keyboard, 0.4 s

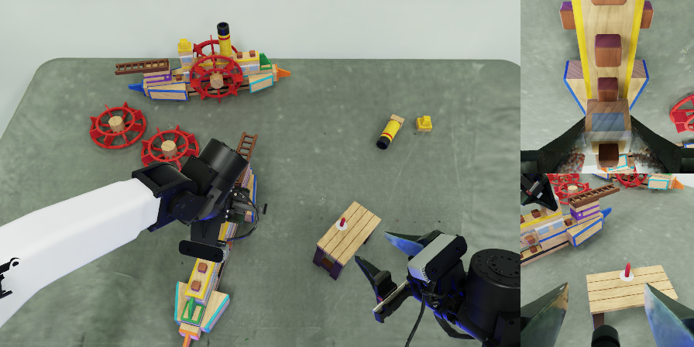R 175 543 237, -54 45 71, 80 0 61, 59. L -64 601 360, 12 86 50, -97 -1 24, 31. Camera 715, 0 82 57, 100 0 0

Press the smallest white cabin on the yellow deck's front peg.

L> f2 s2 z20
